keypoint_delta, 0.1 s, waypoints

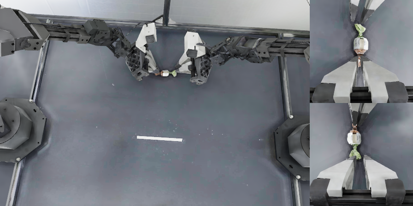R 92 831 404, -69 72 0, 1 0 100, 11. L 11 840 398, 70 68 -22, 3 -34 -94, 4. Camera 858, 1 95 32, 100 -1 0

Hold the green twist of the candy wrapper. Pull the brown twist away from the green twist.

R485493504496497505496496496 L502500501502500506502496497
